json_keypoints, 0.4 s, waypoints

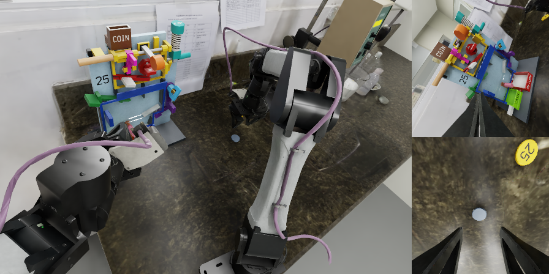R 370 -430 72, 5 -1 -100, -4 -100 1, 50. L 286 -36 244, 89 -43 -11, -33 -48 -81, 0. Camera -34 6 597, 54 -41 -74, -41 -89 20
{"right": {"points": [364.2, -428.8, 192.3, 371.4, -394.6, 72.2, 368.4, -465.0, 72.6]}, "left": {"points": [178.8, 15.3, 257.3, 282.9, -41.2, 235.6, 289.5, -31.7, 251.9]}}

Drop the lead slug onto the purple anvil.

{"right": {"points": [360.9, -428.2, 180.4, 363.2, -392.4, 60.6, 359.6, -463.2, 60.3]}, "left": {"points": [178.9, 15.2, 257.6, 282.9, -41.3, 235.8, 289.6, -31.8, 252.1]}}
